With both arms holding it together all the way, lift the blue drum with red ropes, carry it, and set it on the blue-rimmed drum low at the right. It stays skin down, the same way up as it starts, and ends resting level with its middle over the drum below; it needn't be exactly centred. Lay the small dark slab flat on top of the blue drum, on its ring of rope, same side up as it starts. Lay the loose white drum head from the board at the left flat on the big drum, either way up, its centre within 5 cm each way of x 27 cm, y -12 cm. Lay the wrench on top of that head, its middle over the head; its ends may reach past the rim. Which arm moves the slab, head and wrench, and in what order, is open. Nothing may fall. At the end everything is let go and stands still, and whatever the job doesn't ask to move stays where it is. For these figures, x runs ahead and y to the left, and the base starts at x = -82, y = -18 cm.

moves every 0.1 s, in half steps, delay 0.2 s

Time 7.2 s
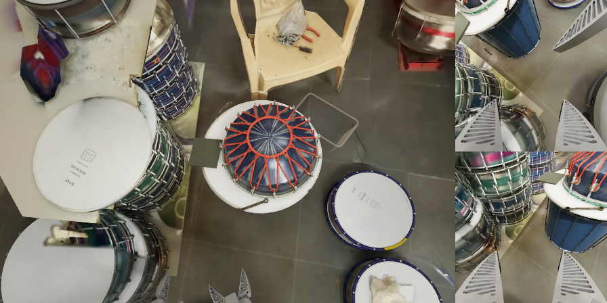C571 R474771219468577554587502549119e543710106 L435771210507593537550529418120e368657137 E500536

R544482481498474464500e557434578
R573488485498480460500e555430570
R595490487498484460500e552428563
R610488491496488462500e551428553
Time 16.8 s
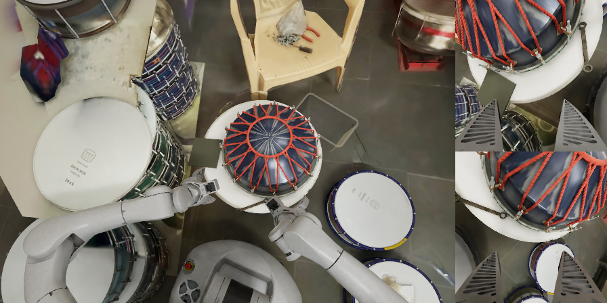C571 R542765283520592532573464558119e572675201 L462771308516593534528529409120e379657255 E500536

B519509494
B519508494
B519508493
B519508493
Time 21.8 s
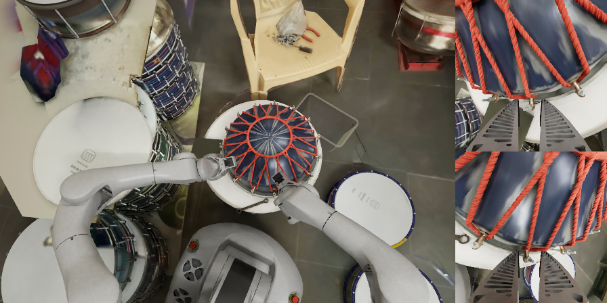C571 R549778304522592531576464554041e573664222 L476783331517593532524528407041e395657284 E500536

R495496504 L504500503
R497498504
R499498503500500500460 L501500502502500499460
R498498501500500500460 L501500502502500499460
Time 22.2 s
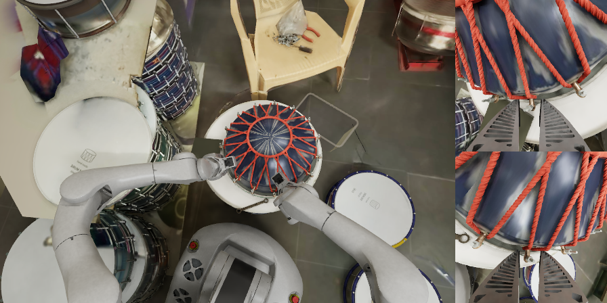C571 R549778304522592531576464554040e573664223 L476783331517593533524528407040e395657284 E500536

R501498502500500500475 L499500498500500500478e504492505
R499498503500500500475 L499502498500500500478e504494505
R501498502500500500475 L500500500500500500477
hold
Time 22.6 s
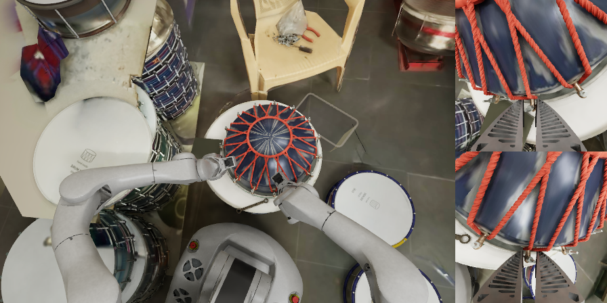C571 R548778304521593531576464554025e573664223 L476782332518593533524529407024e395657284 E500536

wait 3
R502494504 L502496499
R503490505 L503492501
R505484506503500501490 L504482503501500502490
R508480507 L506474504
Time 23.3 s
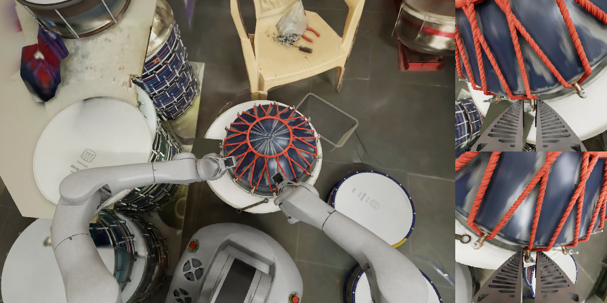C571 R548778304521593530577465554024e574663223 L476782332517593533524529407024e395656285 E500536

R512472505505500502490 L511462504504500503490
R512466507508500503490 L512452503506500504490
R515460504508500503490 L514444502509502505490e509474509
R514458502508500503490 L513442500508502503490e510468511
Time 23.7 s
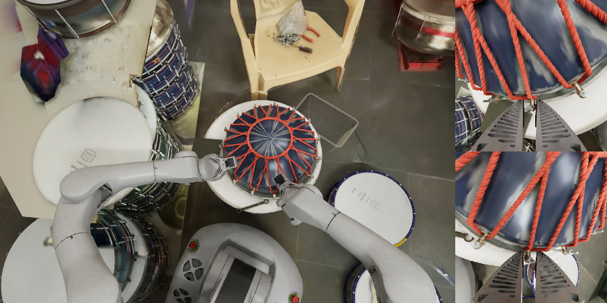C571 R548776301518593531577467554024e577662221 L476779329514594532523529407023e396654286 E500536

R512458503508502503490 L513440505508500503490
R511458508510502502490 L512444505508500503490
R510470511506500499490 L509464509507502501490
R509480513 L508480512
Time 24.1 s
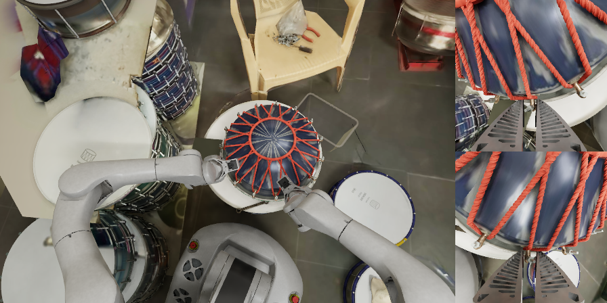C571 R549771299515593532578469554024e581659217 L477771327512593534522531408023e397651287 E500536

R507484514 L506484513e501486502
R505486515 L506486513e503486501
R505486515 L507484514
R506486517505500497490 L507484514
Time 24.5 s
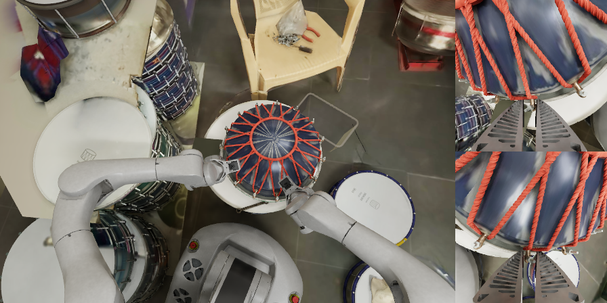C571 R550770298515593532578469554024e583658216 L478770326511593535521532408024e398650287 E500536

R504488513 L505488511
R504492507 L503492505
R503494505 L502494504
R502496504 L501496502
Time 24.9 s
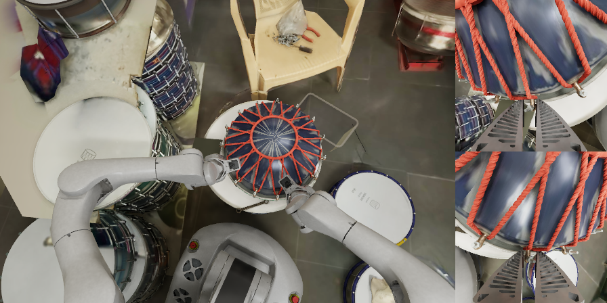C571 R550769300516593534578467553024e583658216 L478768328512593536521533408024e398649287 E500536

R502496504
R501496502 B503499495
B506495489
B508492484
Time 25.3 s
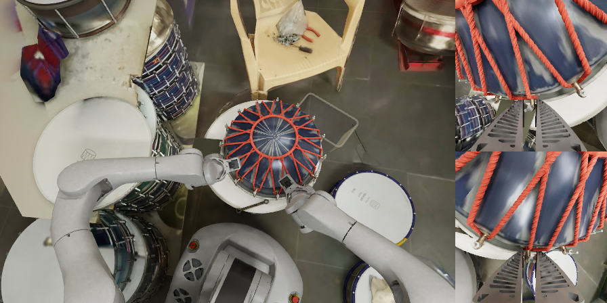C571 R550769300516593534578467553024e583658216 L478768328512592536521533408024e398649288 E500536

B510489481
B512488480
B512487480
B513487480
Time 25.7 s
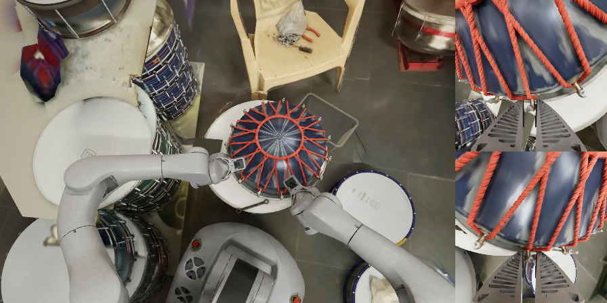C571 R556768298517593534580467550024e586658213 L485768328513592536518534408024e404649291 E500536

B512486480
B512486480
B512486480
B513486480
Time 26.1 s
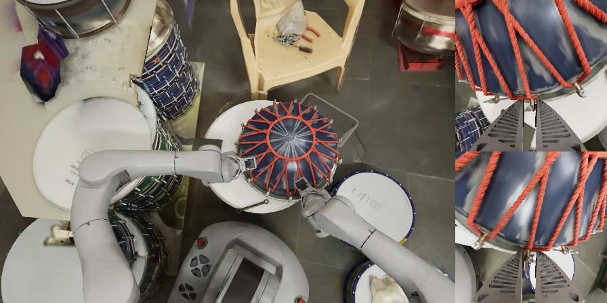C571 R564768296518593533582467547024e590658210 L494768329514592536515534407024e411649294 E500536

B513486480
B513486480
B513486480
B512486480
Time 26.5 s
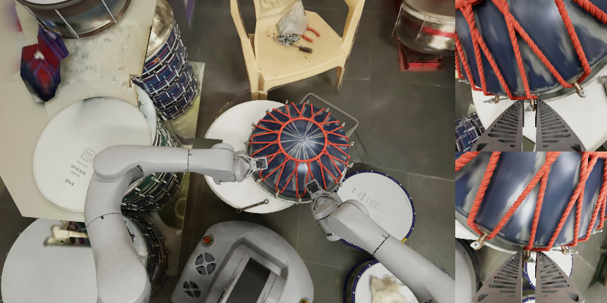C571 R573768293520593532584467544024e596658206 L505768329516592535510534406024e420649298 E500536

B512487480
B512487480
B512487480
B513487480
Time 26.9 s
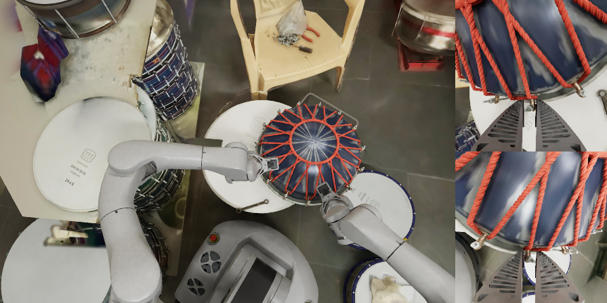C571 R581768290521593532585467541024e600658202 L514768328517592534507534406024e428649300 E500536

B513486481
B513486481
B513486480
B513486480
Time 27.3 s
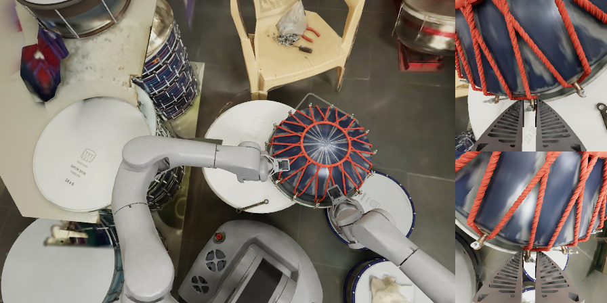C571 R589768287522593531587467537024e604658198 L523768328518592534503534406024e437649303 E500536

B512487480
B512487480
B514488480
B516489480
